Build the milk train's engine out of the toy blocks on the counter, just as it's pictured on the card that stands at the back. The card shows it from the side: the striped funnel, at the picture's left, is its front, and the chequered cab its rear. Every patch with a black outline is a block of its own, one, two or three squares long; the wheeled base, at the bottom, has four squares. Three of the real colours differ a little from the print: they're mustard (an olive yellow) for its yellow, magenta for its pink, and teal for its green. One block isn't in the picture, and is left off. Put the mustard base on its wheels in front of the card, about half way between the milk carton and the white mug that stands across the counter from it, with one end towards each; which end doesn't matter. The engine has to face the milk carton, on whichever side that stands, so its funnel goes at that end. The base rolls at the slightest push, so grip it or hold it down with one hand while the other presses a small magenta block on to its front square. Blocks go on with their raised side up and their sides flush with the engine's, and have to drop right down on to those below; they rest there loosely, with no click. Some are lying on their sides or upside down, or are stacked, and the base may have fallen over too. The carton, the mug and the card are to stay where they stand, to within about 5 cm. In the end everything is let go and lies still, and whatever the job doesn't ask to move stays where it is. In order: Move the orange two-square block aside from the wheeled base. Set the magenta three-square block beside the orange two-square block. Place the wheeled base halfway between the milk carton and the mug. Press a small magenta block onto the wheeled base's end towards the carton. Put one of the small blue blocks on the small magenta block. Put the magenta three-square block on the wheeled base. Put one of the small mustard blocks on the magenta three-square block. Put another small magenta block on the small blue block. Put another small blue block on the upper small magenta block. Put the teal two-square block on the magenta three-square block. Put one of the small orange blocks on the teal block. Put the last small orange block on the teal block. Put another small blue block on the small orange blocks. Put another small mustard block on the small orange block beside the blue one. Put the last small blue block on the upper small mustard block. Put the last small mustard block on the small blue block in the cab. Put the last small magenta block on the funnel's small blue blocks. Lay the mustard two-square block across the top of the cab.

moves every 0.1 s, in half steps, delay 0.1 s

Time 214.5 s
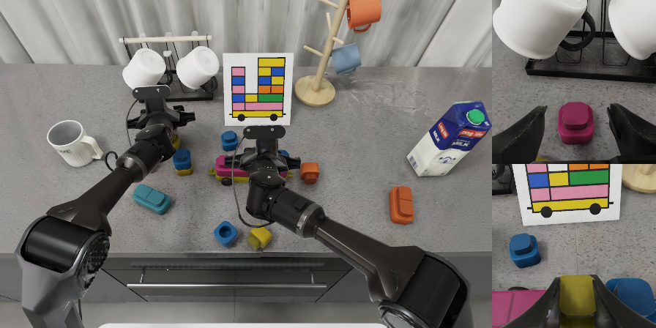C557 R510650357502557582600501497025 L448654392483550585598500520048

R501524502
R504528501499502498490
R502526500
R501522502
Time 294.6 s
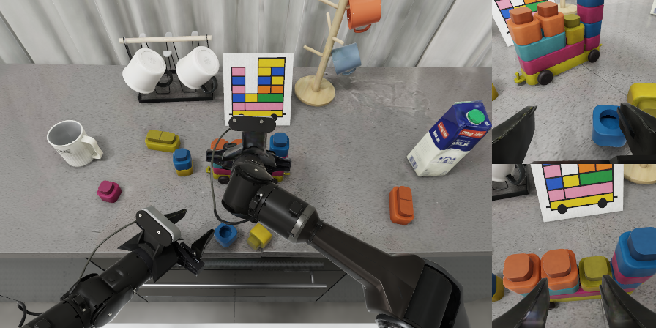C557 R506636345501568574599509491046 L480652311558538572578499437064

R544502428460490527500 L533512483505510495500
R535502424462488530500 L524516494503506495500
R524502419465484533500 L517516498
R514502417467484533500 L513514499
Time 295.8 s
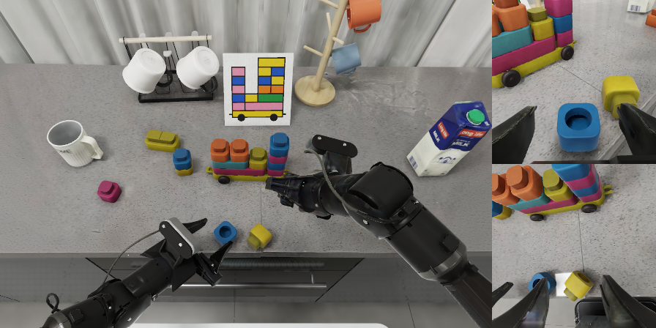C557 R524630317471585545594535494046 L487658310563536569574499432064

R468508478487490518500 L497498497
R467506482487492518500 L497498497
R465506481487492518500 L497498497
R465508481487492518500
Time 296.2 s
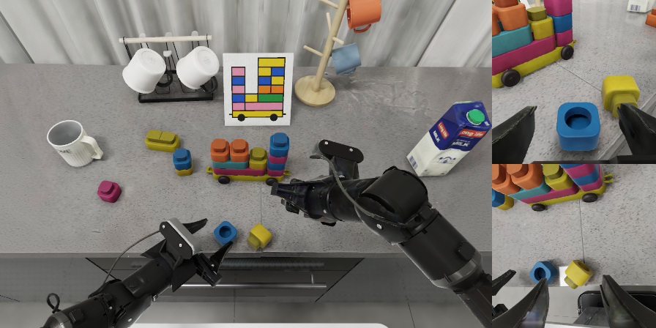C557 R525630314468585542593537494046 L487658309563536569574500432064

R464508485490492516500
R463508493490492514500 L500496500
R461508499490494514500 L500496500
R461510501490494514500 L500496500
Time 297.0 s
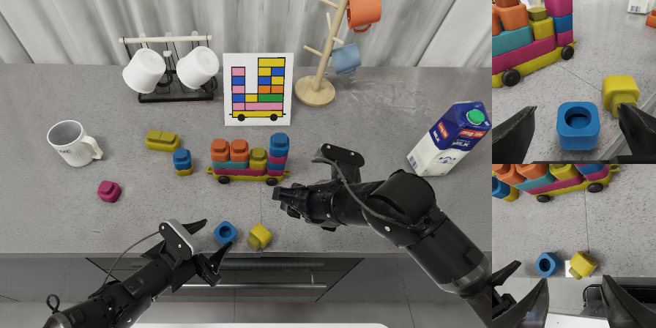C557 R523630312463585539591541495046 L487658309563535569574499433064

R482502500497498505500
R488498499
R496498499
hold
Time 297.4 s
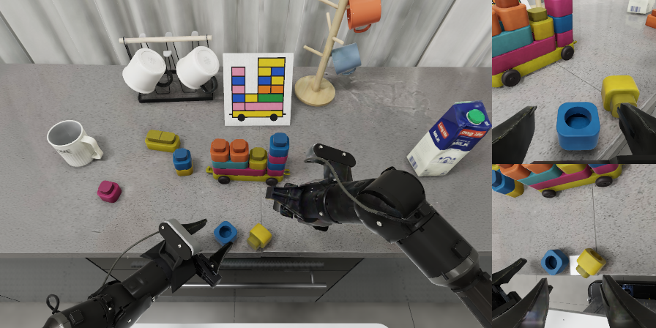C557 R521631312462585537590543495046 L487658309563535569574499433064

hold
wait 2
L509500513507500496500
L517502525513500491500
L522524526508500494500
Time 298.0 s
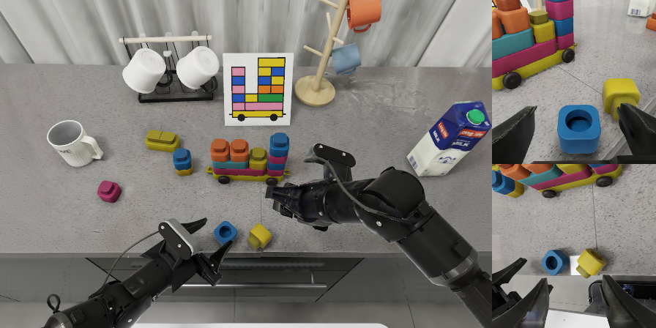C557 R520631312461585537590543495046 L488658311564531570574500433064

L524548520500502500500
L517556514495502505500
L514556512492502506500
L508540508493502504500
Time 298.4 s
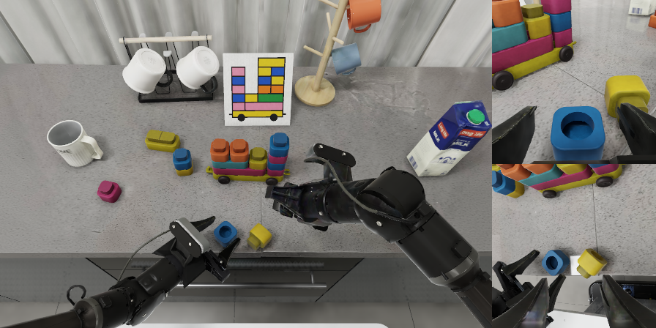C557 R520631312461585537590543495046 L492665313564532569573500432064

L505528505
L503516505
L501512504
L500510502
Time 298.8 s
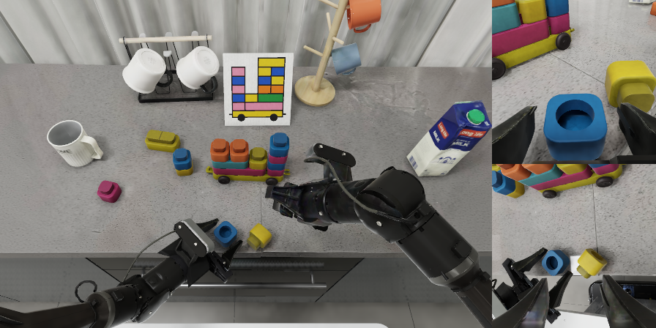C557 R520631312461585537590543495046 L492668314564534569573500432064

L500508502
L498506501
L498506501
L498506501
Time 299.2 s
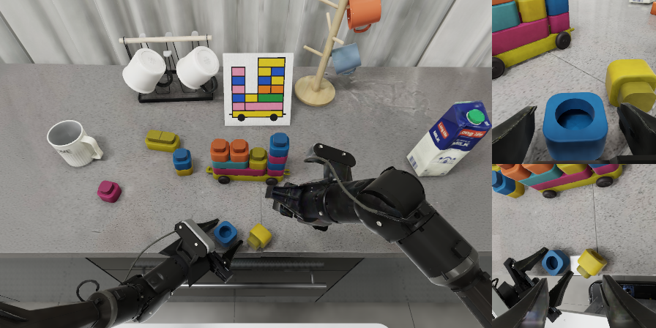C557 R520631312461585537590543495046 L493669314564534569573500432064

L498506501
L498504500498500501460
L500502500498500501460
L500502500498500501460
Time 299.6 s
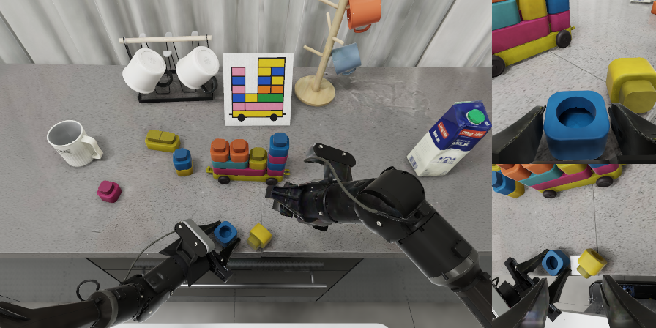C557 R520631312461585537590543495046 L492669314564534569573500432041

L500502500498500501460
L500500500500500500460
L500500500500500502460
hold
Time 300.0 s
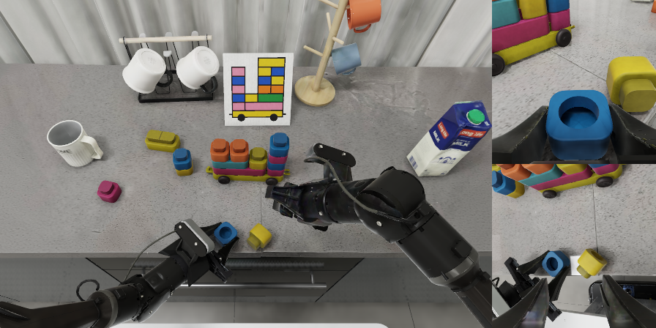C557 R520631312461585537590543495046 L492670314564535568573499432041

hold
L502476500
L503452503
L509440506513506505490
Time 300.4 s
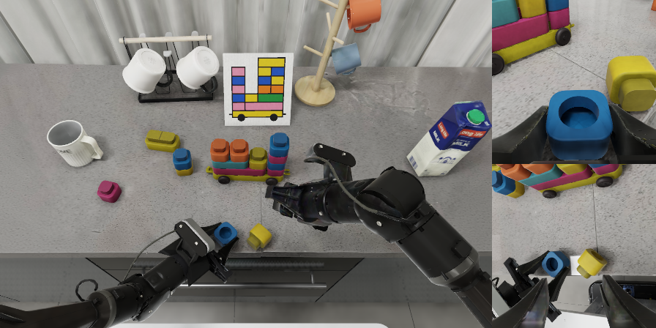C557 R520631312461585537590543495046 L492668314564537567573500431041

L514436512524512510490
L518446513536516515490
L520452511540520520490
L522458510542520521490
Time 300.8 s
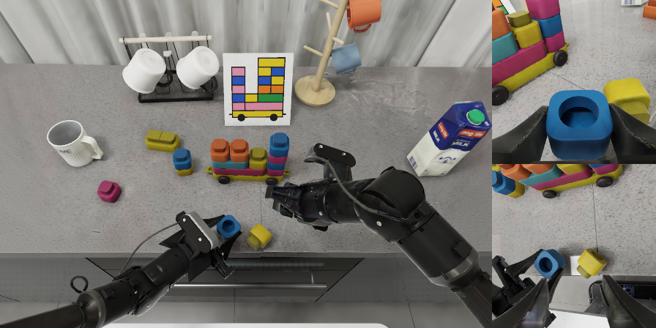C557 R520631312461585537590543495046 L495661315567533567566515427041

L522458510542520521490
L522460510543520519490
L522462510545520519490
L524464510545520519490
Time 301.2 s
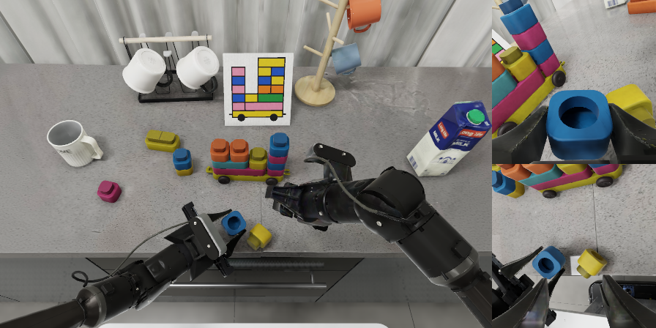C557 R520631312461585537590543495046 L497656316571528565553539425041

L524464510545520519490
L524464510543518517490
L525466508543518517490
L523466508543518517490
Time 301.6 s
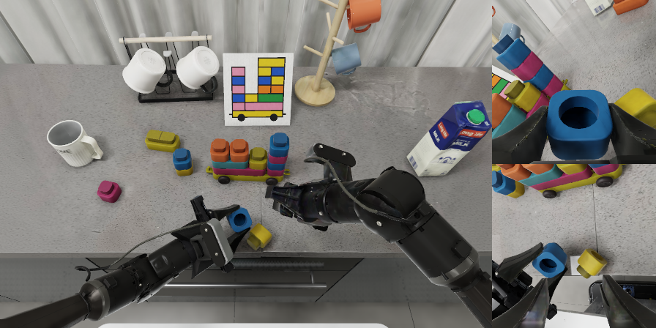C557 R520631312461585537590543495046 L501653317575524562538561431041

L523466508543518517490
L521466505544518515490
L521466505544518515490
L522466503544518513490
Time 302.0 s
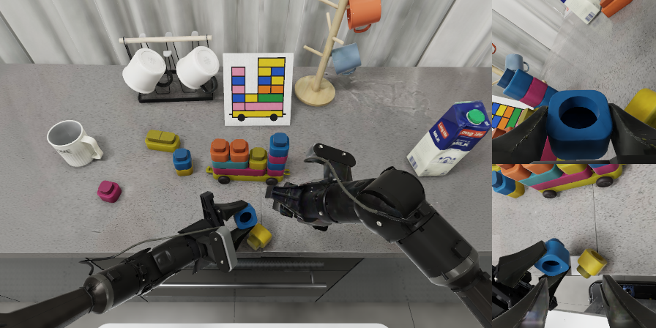C557 R520631312461585537590543495046 L504651318579520558521580443041

L522466503542516512490
L522468503542516512490
L520468503542516512490
L518470502542516512490
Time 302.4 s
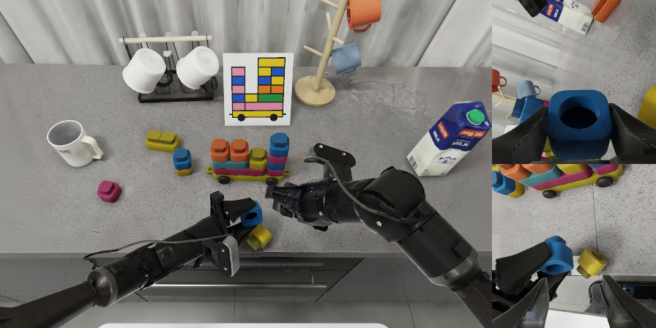C557 R520631312461585537590543495046 L507648318583517553506592461041

L518470502542516512490
L518472502542516512490
L518472500543516510490
L516472500543516510490
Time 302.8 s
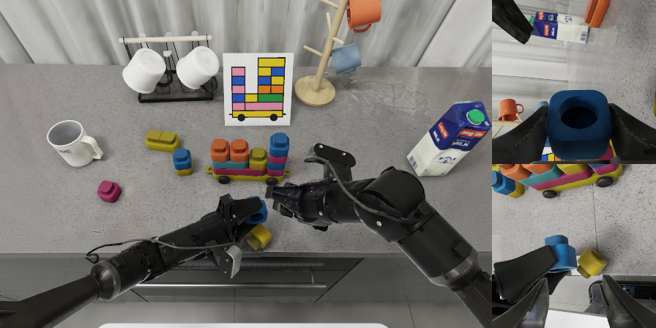C557 R520631312461585537590543495046 L509646317587515548492598484041

L517472498541516510490
L515474499541516510490
L515476497541516510490
L513478497541516510490
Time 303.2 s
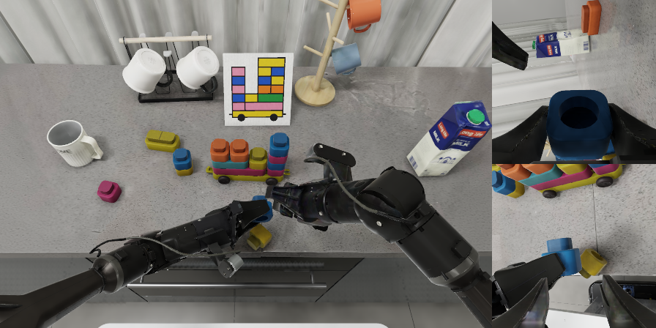C557 R520631312461585537590543495046 L512645316590514541481598508041

L513478497541516510490
L513478499541516508490
L513480499541516508490
L511482498541516508490
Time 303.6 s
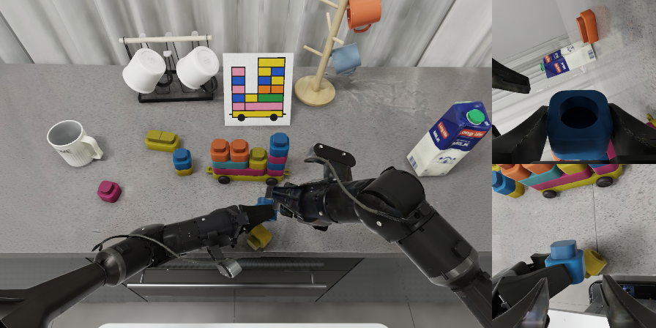C557 R520631312461585537590543495046 L514644315594514533475591534041

L509484498539514508490
L509484498539514508490
L509486496539516508490
L507488498539516508490
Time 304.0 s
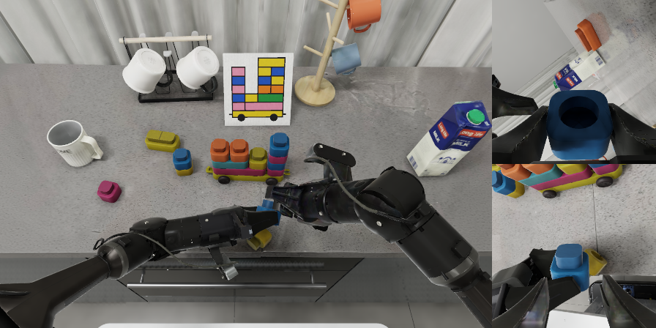C557 R520631312461585537590543495046 L515644313596515525473577557041

L507492496539516508490
L505494497535516507490
L505496497532514506490
L502492500520508501490
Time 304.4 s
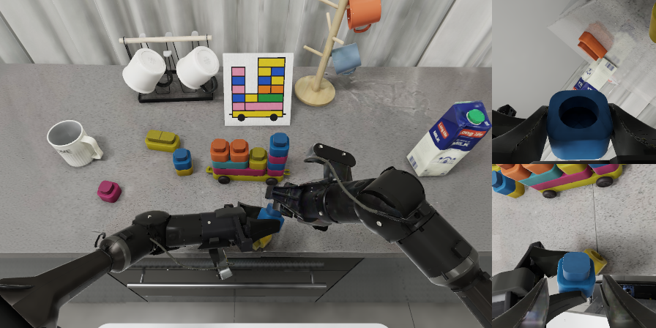C557 R520631312461585537590543495046 L516645311597519515476560576041

L501488506509500496490
L502486511499496494490
L501486513498494493490
L501484513496492493490
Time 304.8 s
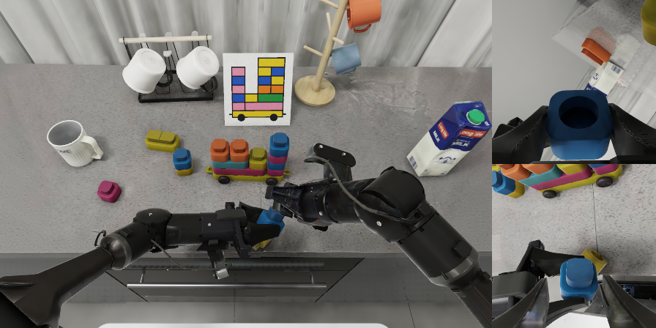C557 R520631312461585537590543495046 L516645310597520513478556580041

L501484515496492493490
L501486513496492493490
L500488510498494493490
L501494506
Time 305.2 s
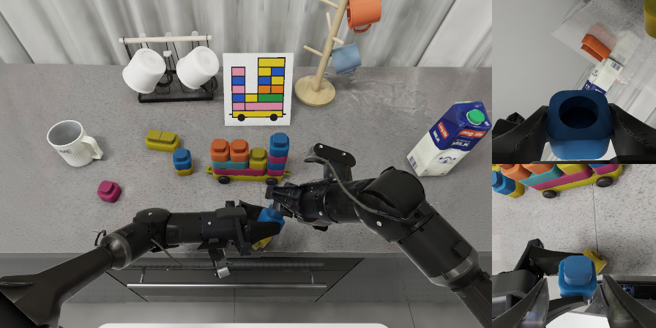C557 R520631312461585537590543495046 L516644311597517515478558579041

hold
hold
hold
hold
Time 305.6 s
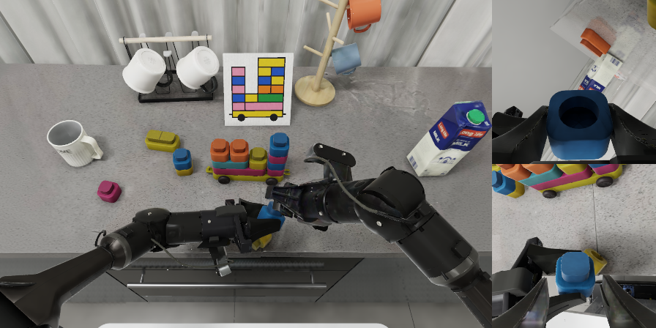C557 R520631312461585537590543495046 L516643312597516516477558578041

R485512513503500503491
R469526527505500505491
R469542527503500503495
R476560523497500497500
